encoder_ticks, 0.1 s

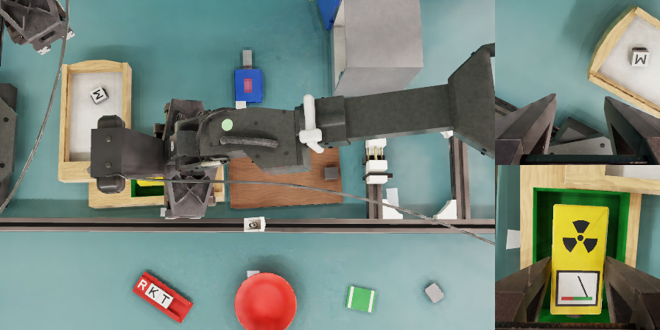R joints 3 40 -21 0 48 0, -35 133 53, -2 38 -92, 100 5 0, 40. L joints 38 -23 41 -1 67 7, 145 279 164, 4 -6 -100, -85 -52 0, 36. Camera -162 14 804, 18 1 -98, 1 -100 -1
2087,2500,1812,2053,2596,2053,40,2484,1790,2518,2035,2814,2132,36

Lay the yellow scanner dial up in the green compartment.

2084,2508,1826,2055,2581,2044,0,2484,1790,2518,2035,2814,2132,35
